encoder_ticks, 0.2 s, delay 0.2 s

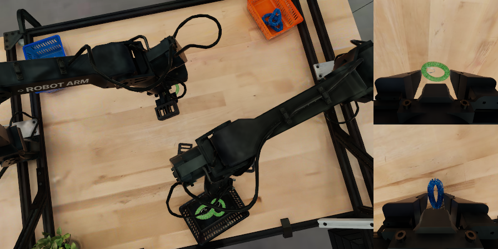R joints 16 122 99 -60 -9 -56, -143 -51 74, -16 5 -99, -28 -96 0, 26. L joints 13 114 83 -40 1 6, 77 19 75, 4 -34 -94, 100 9 0, 47. Camera -130 9 714, 15 -2 -99, -20 -98 -1
2235,3434,3170,1361,1949,1408,26,2195,3340,2996,1595,2060,2116,47

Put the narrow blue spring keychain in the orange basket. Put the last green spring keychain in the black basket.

2223,3396,3112,1379,1947,1396,0,2175,3312,2955,1608,2059,2108,3
